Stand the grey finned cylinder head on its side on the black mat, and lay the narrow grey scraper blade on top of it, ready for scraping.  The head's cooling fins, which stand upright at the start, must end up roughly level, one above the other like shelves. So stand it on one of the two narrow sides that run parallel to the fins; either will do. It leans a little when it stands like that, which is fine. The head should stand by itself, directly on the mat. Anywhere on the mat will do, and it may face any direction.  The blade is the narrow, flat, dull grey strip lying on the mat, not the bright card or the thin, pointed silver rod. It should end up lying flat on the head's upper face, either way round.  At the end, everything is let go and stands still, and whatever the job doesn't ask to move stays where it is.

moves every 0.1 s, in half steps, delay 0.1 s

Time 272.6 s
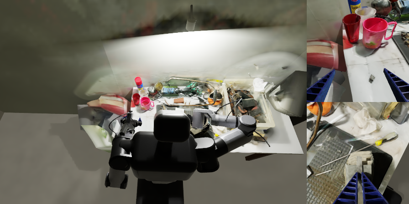C562 R599792358545586523549497413010e628710324 L459807383513556582598503483103e444766260

R500508500
R500508500e494486511
R500508500e494482513
R500500500
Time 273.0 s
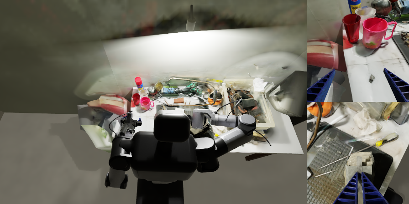C562 R599792358546586523549498413010e628709325 L459807383513556582598503483103e444766260

hold
hold
hold
R502500500500500498514
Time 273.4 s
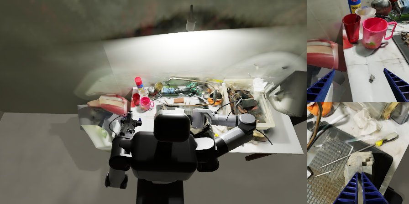C562 R599792358546586523549497413010e627708325 L459807383513556582598503483103e444766260

R502500502502500498513
R500498502502500500510
R500496500
R495482497
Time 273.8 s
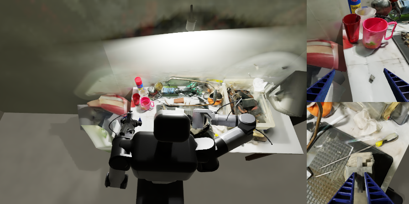C562 R600792358546586523549497413022e627707326 L459807383513556582598503483103e444766260

R489468498e495470509
R483436497e492452511
R479410493
R486438502
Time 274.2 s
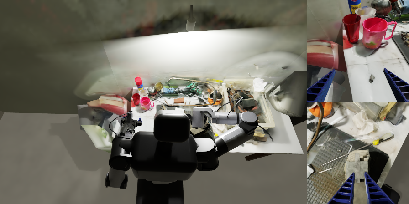C562 R597783356546586522548496412022e627702327 L459807383513556582598503483103e444766260

R495480509
hold
hold
R498498514496484499500
R494500527492468499500
